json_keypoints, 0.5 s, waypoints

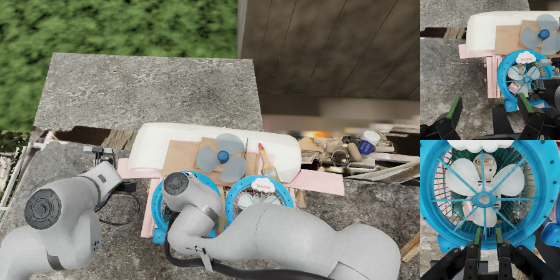R 321 140 196, 0 1 -100, 6 -100 -1, 22. L 347 335 436, 47 0 -88, 0 -100 0, 85. Camera 76 32 1209, 49 3 -87, 6 -100 0
{"right": {"points": [321.1, 138.9, 315.6, 320.3, 160.7, 195.7, 322.7, 118.7, 195.5]}, "left": {"points": [290.6, 335.0, 541.4, 347.4, 281.9, 435.9, 347.3, 387.4, 435.4]}}

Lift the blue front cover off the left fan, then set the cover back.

{"right": {"points": [325.0, 149.0, 314.5, 324.2, 169.8, 194.4, 326.2, 127.4, 194.5]}}
